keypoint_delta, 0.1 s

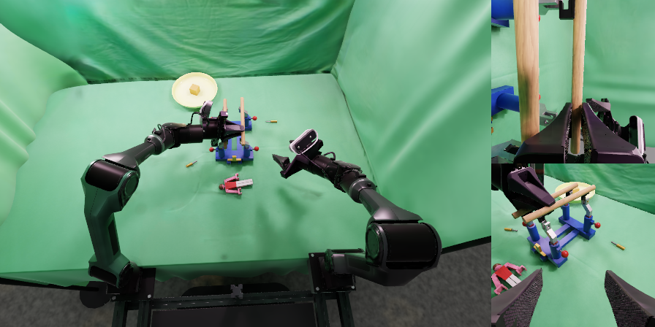R 131 731 419, -59 51 63, 73 0 68, 69. L -10 734 495, 95 27 17, 26 -96 5, 11. Camera 883, 1 89 46, 100 -1 0

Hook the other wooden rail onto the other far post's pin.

R500500500 L498499501497513498502491499
